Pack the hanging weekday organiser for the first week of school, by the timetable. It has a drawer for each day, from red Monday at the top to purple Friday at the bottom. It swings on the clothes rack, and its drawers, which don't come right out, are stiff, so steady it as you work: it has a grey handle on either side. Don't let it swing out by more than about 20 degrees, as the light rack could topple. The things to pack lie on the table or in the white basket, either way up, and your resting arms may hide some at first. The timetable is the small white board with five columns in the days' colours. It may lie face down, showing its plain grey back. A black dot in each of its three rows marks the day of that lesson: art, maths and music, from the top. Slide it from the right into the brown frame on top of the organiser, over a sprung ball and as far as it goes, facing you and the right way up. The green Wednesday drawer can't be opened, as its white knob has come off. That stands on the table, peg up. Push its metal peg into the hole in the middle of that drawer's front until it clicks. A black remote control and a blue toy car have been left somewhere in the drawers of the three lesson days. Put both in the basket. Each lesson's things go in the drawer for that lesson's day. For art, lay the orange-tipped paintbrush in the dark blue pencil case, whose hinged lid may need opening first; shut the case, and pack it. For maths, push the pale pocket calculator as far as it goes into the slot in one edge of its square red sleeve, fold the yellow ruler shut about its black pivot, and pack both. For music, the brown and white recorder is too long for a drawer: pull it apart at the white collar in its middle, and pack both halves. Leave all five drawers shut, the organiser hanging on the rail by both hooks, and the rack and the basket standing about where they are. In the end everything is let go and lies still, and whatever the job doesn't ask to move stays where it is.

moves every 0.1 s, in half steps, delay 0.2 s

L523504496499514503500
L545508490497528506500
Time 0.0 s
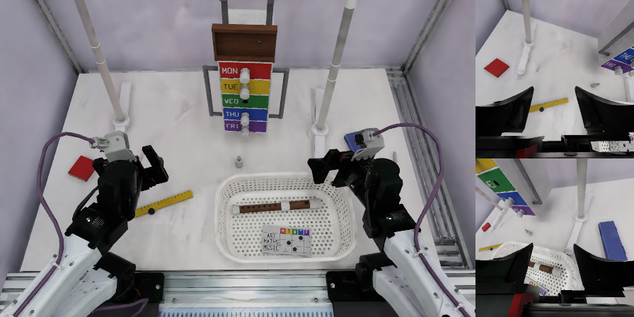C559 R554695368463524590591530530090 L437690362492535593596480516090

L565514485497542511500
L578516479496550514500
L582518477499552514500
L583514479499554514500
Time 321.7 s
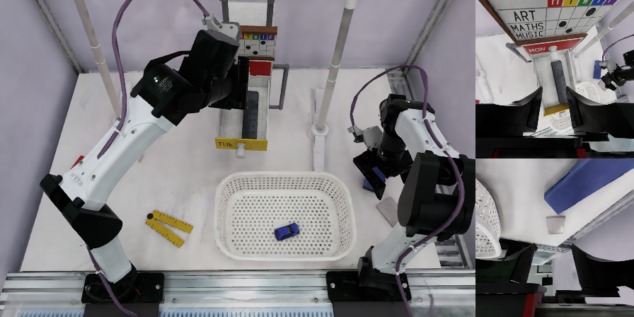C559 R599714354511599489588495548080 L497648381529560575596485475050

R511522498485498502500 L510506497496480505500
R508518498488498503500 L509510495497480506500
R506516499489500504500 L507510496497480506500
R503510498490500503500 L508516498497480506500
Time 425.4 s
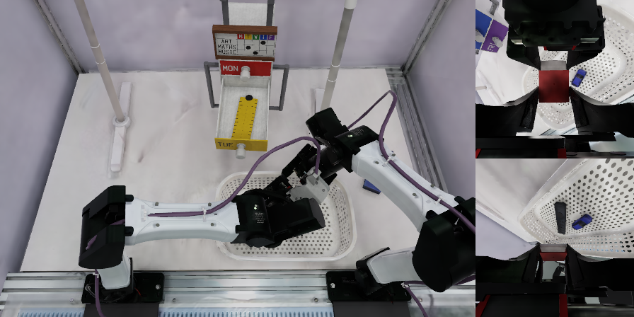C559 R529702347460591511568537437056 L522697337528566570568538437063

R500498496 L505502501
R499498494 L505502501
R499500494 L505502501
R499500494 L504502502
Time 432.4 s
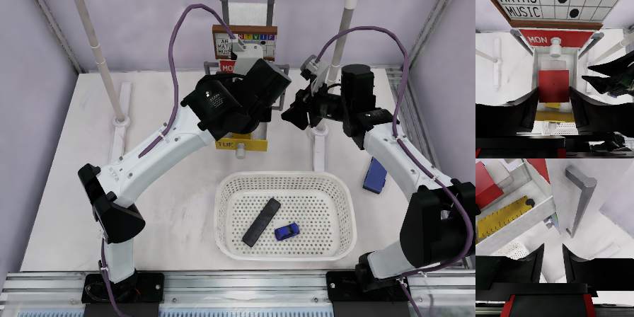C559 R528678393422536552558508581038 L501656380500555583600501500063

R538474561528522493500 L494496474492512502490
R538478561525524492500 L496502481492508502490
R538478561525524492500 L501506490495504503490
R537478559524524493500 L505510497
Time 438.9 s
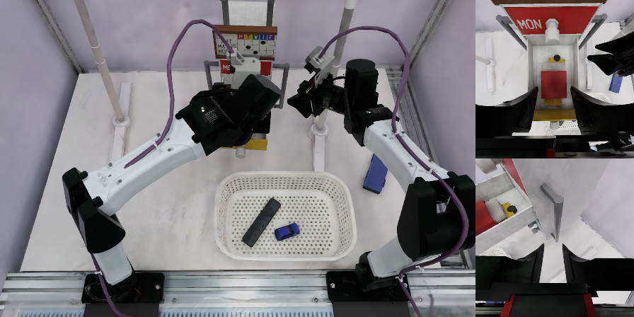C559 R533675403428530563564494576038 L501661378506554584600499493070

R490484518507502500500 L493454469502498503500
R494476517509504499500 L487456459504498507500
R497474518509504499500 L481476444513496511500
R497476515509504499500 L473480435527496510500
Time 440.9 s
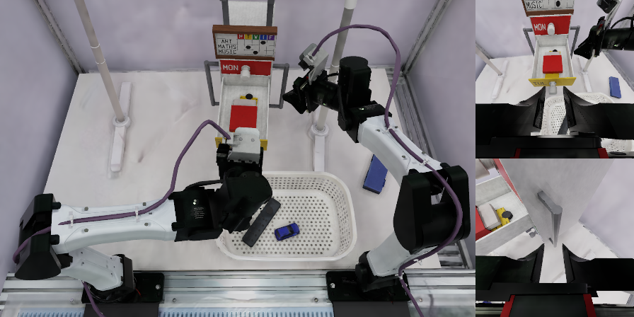C559 R530675407428528564564491576038 L501660354507512599600502493036

L491514501
L492514498
L492506498
L492502498
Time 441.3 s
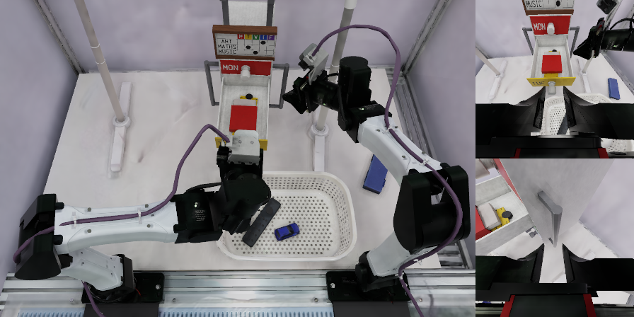C559 R530675407428528564564491576038 L501662354507510599600500493036

L492504498
L492504498
L492504498
L495500499
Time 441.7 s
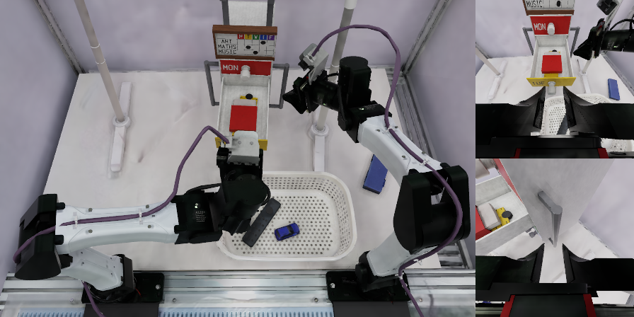C559 R530675407428528564564491576038 L501662354507510599600499493036

L496498500
hold
hold
hold
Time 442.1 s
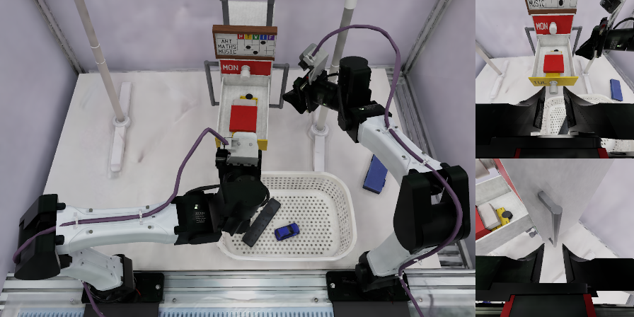C559 R530675407428528564564491576038 L500662355505509599600500495036

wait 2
R488504512 L500514507
R479506519 L498524513
R474506527502500499500 L498530517502502499500
R474498522 L501522518
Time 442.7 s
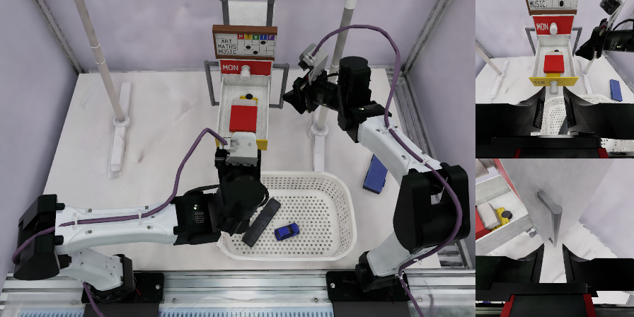C559 R530676407428529564564491576038 L500663355505509599600500495036

R479488519507500500500 L506516518
R483480519508502502500 L512510516501504495500
R483478519509502504500 L512512516
R482482520509502504500 L513516518
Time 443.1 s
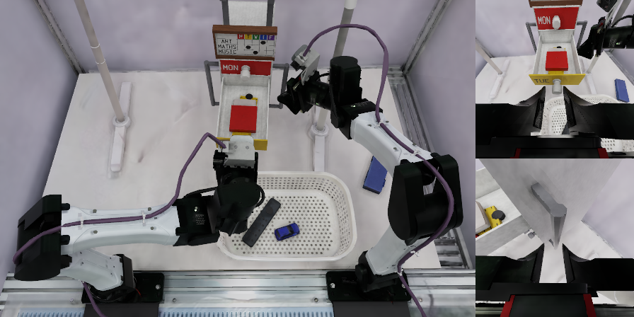C559 R527680410429531563564492577038 L498667356504508600600501496036

R481484518506500503500 L513520518
R481482518506500503500 L513524518
R486480515506500503500 L514524515
R489478509506500503500 L513520511499504505500
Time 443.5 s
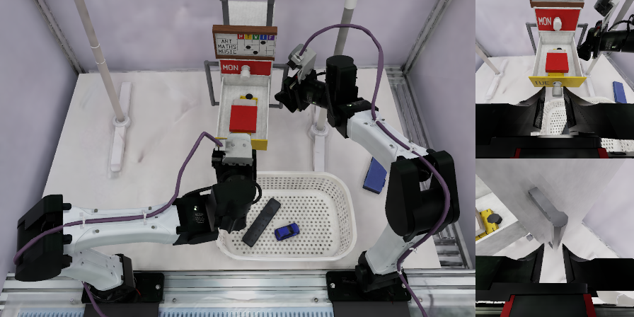C559 R525680411429531563564491576038 L498667358504507600600498496036

R492478507505500504500 L512516509499504505500
R492480507505500504500 L513516506
R492480507505500504500 L513516506
R491482505505500504500 L513516506
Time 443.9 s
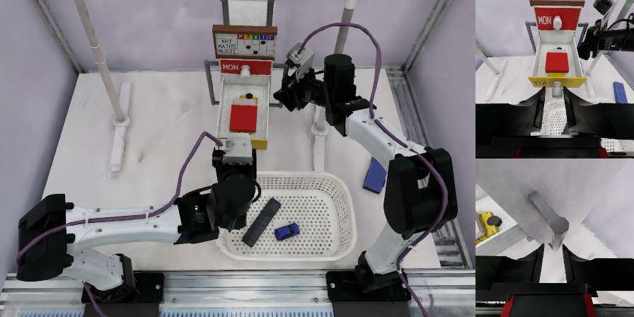C559 R524680412429531563564491576038 L498668359504507600600498496036

R493484504505500504500 L510514506
R495486503 L506510503
R498492501 L503502501
R500496500
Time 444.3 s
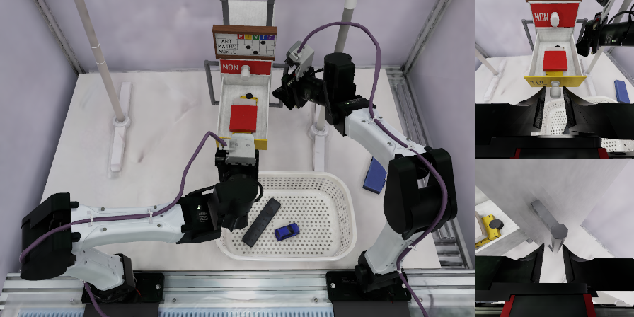C559 R524679413428529564564490576038 L499669359505507600600500495036

hold
hold
hold
R502502499499500498462
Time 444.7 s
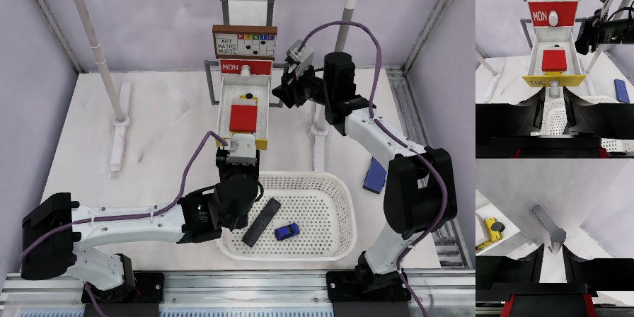C559 R523677413428527564564490576038 L500670360506508600600500494036

R502502499499500498462
R500502500499500498475
R497502495499498498489
R497502495499498498488
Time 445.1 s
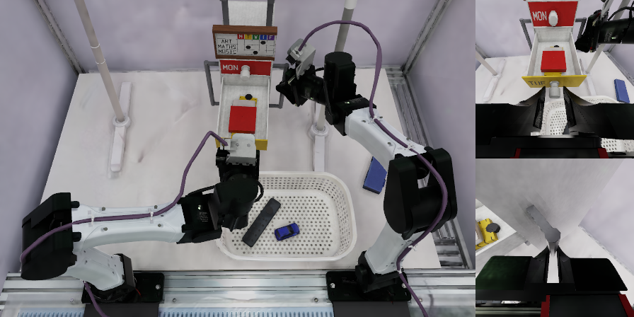C559 R524677414429527565565490575012 L500670360506508600600500494036

R497502495499498498488
R498502497
R498502497
R498502497
R498502497
R498502497
R498502497
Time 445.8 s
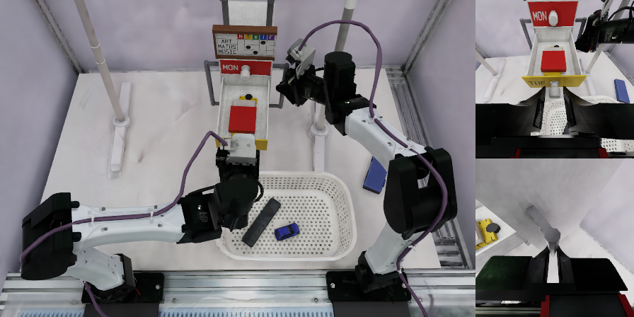C559 R524677414429528565565490575013 L500670360506508600600500494036

R498502497
hold
R498502497
R498502497
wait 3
R494502490498496501490 L506492529
R489504481497494502490 L510484557497500499500
R489504481497494502490 L511484558
R489504477494492501490 L518476570
R485504471490492503490 L517470583497506495500
R485504471490492503490 L517470576499506494500
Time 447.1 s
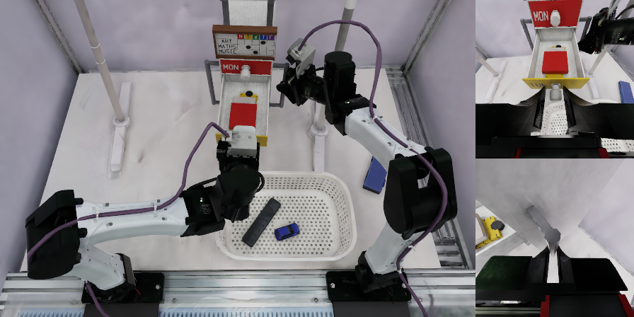C559 R524677414430528566566489574013 L499670364504509600600501496036

R486504469489492504490 L518468585499504494500
R486504464488492503490 L517468588499504494500
R486504464486492504490 L517468576499504494500
R487504461486492504490 L515468584499504494500
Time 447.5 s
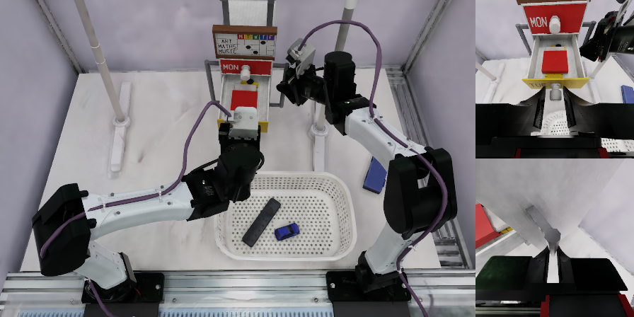C559 R524677414430528566566489574013 L500669374504511599600502496036

R486504457484492505490 L514468587499506494500
R486504460484492505490 L514470575500504493500
R486504457484492505490 L509472583500504493500
R485504455484492505490 L509472583500504493500
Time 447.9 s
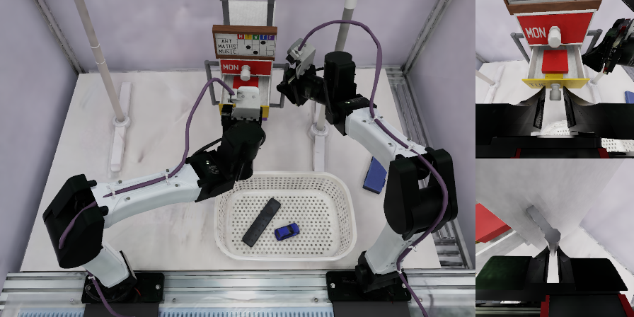C559 R525677414430528566566489574013 L501668385504514599600502496036

R485504455484492505490 L507474582500504493500
R485504455484492505490 L506476578500502493500
R484504456484492505490 L502478566
R485504458484492505490 L499480561
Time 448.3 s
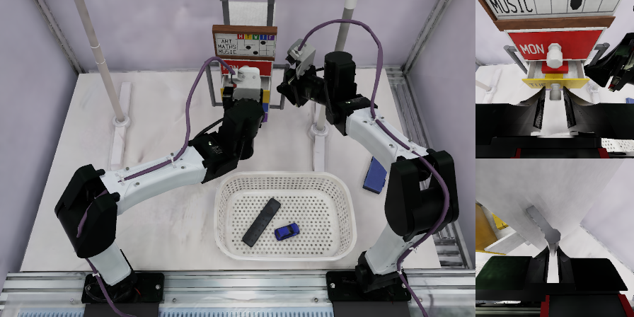C559 R525677413430529566566490574013 L501666395504515599600501495036

R484504461485492506490 L498482548
R485504462487492505490 L496484537
R485504462487492505490 L496484528
R485504462487492505490 L496486525
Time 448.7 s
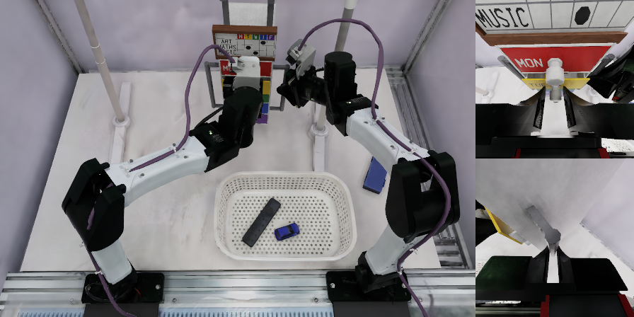C559 R525677412430530565566491575013 L502665400505516599600500494036

R485506467489492504490 L496486525
R486506473491492505490 L495486526
R492506486495496503490 L491488496
R500504496499498503490 L489490465501498497500
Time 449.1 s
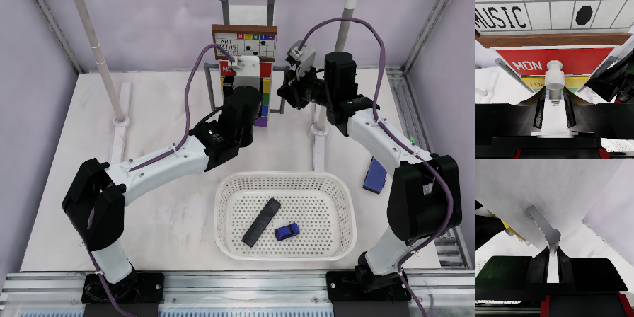C559 R524677409430532564566494575013 L502665400506516599600500494036

R501504497 L488490460
R501504497 L488508437500498500500
R502504503 L495516421
R504504511 L497518425502500499500
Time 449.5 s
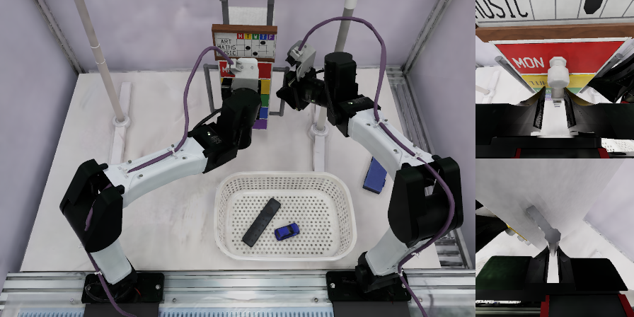C559 R524677408430533563566496575013 L501666399505517598600501495036

R506504515506502499490 L503532450
R506504515506502499490 L505540476507500491500
R506504515506502499490 L504550486506500490500
R505504513506502499490 L507554489507500489500
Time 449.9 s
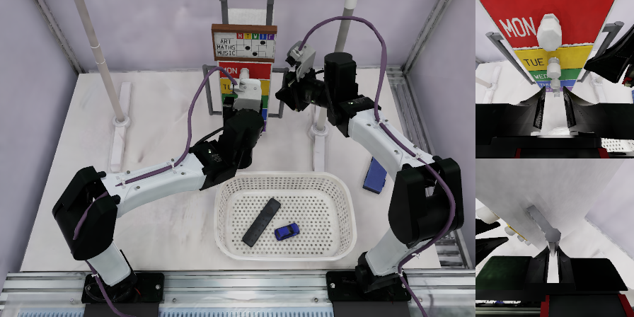C559 R523677407429534562565498576013 L501674390505519598600505494036

R505504513506502499490 L510550494507500489500
R505504513 L513548495507500489500
R506504510 L513540495507500491500
R506504510 L512522493507500491500
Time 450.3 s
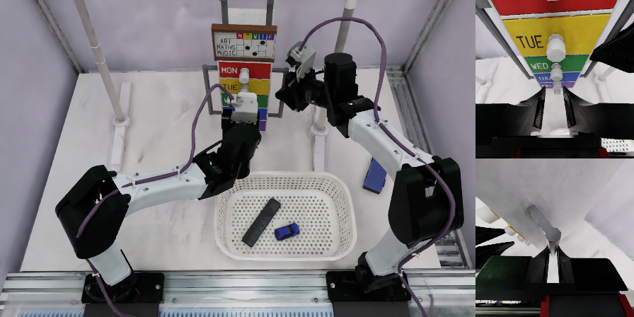C559 R523677407429533562565498576013 L500681390505517598600504494036

R506504510 L511514496507500491500
R505504509 L508512498505500492500
R504502507 L506518499
R505502504 L504524500
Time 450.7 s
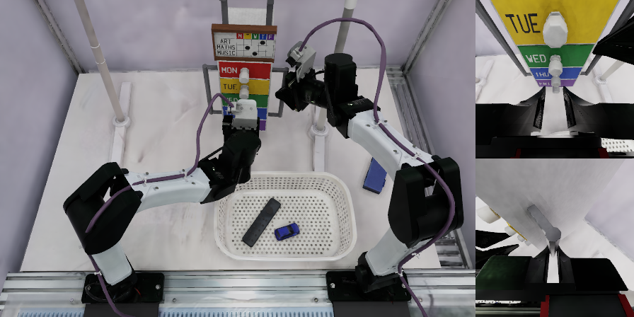C559 R523677408429532562565497576013 L501687390505515599600501495036

R504502502 L506524499
R504502502 L504524500
R504502502 L503520498
R504502502 L501516497
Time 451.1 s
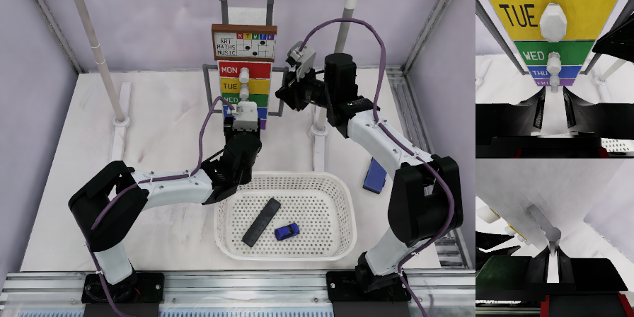C559 R523677408429532562565497576013 L501689391505514599600500495036

R504502502 L502512496
R504502502 L502510496
R504502502 L502510496
R504502502 L501512495
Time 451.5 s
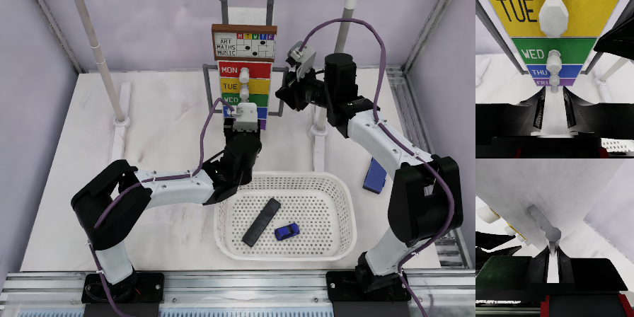C559 R523677408429532563565496576013 L501690391505513599600499495036

L501510495
L502508496
L505502497
L506500499
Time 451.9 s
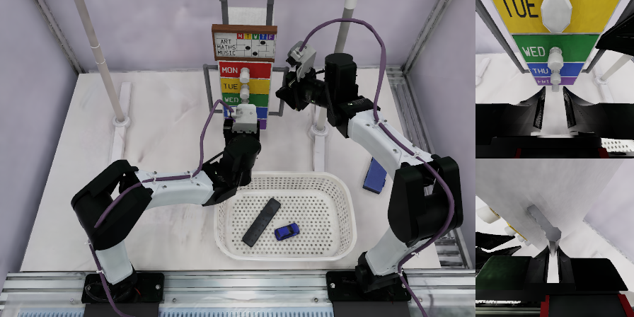C559 R524677408429532563565496576013 L501691391505514599600500495036

L503500498
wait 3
L503500510
L503500521
L505500527498500501500
L503492533
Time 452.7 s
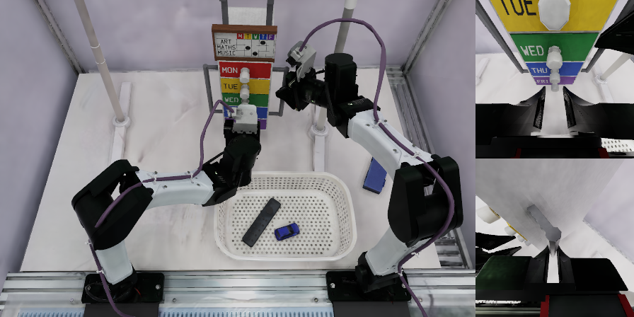C559 R524677408429532563565496576013 L502692391506514599600500494036

L505478527
L506472526
L505476525
L505480527
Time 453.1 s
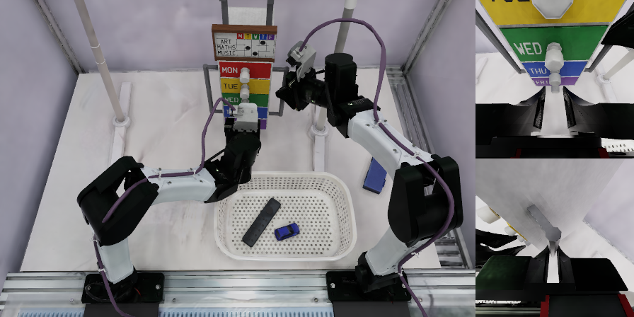C559 R524677408429532563565496576013 L502694394506516599600501494036

L502482531
L503482524
L504482519
L503482512
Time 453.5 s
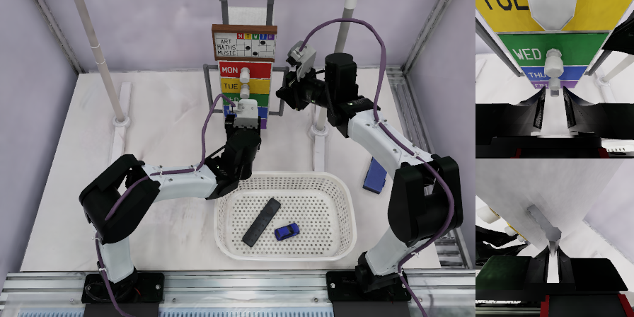C559 R524677408429532563565496576013 L502693396506515599600500494036

L503482512
L502482511
L502482511
L502484511
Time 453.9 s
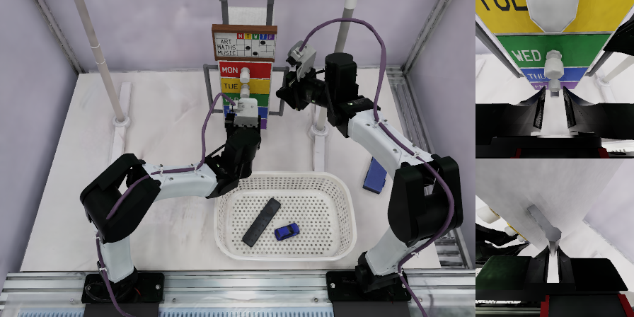C559 R524677408429532563565496576013 L502693397506515599600500494036

L500490507
L498498504
hold
hold
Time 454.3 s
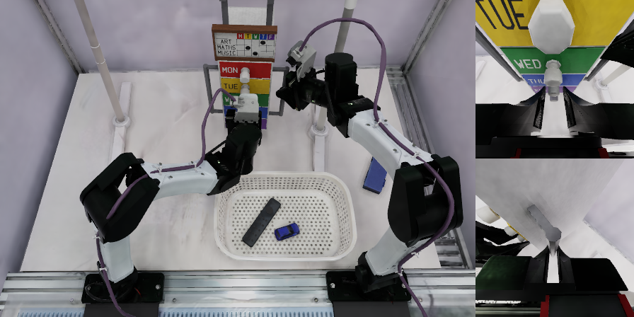C559 R524677408429532563565496576013 L503691398506514599600499494036

hold
hold
L500500500500500500464
L500500500500500500464
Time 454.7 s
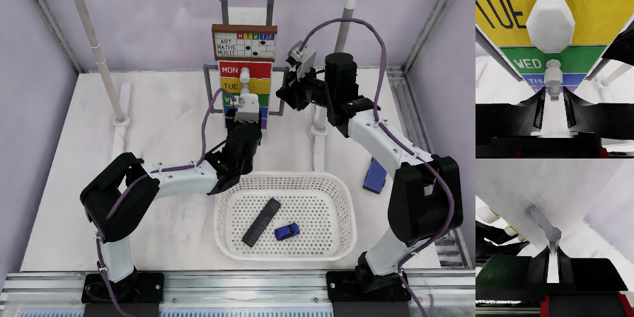C559 R524677408429532563565496576013 L502691398505515599600500494036

L500500500500500500477
L499500498500500500479
L499500498500500500479
L499500498500500500479
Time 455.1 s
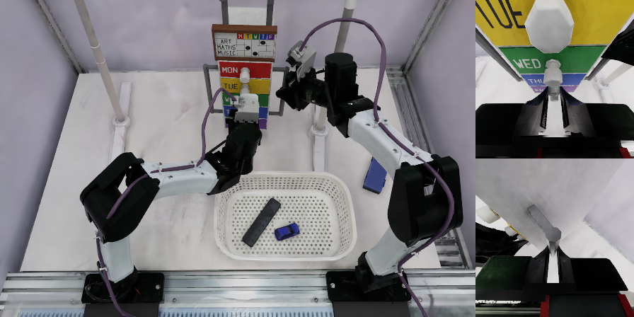C559 R524677408429532563565496576013 L502691398506515599600500494022

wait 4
R506500506502502499490 L496502470
R510498513503506498490 L495506440
R514498515503506498490 L492506431
R515498517505508497490 L487510408
R513498518508508498490 L487510396
R510498517508506498490 L488510412
R511498519508506498490 L487512408
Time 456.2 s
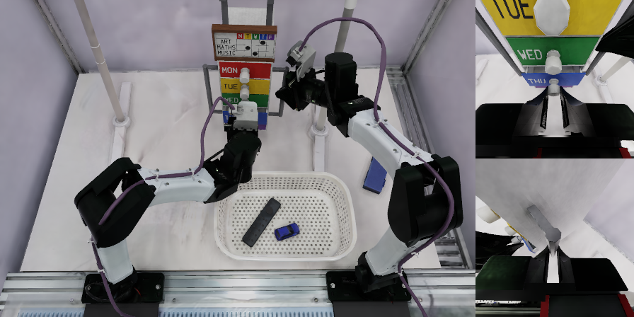C559 R524677408428532562564496576013 L502691392506514599600499494022

R512498521508508498490 L488512405499498503490
R509498520508506498490 L488512417
R509498520508506498490 L490514408
R508498521508506498490 L493514405
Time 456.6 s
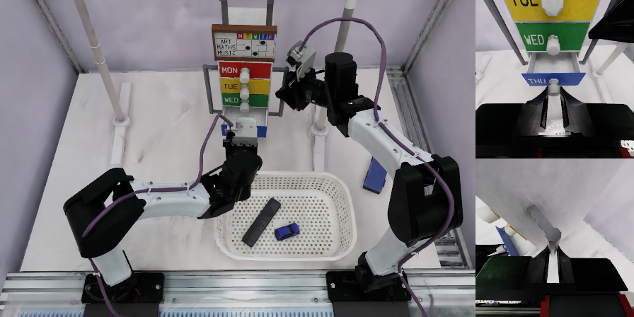C559 R524677408428532562564496576013 L501691381506513599600499494022

R508498521508506498490 L492514419
R508498521508506498490 L493516409498500501490
R509498520508506498490 L497516411
R508498518508506498490 L496516419
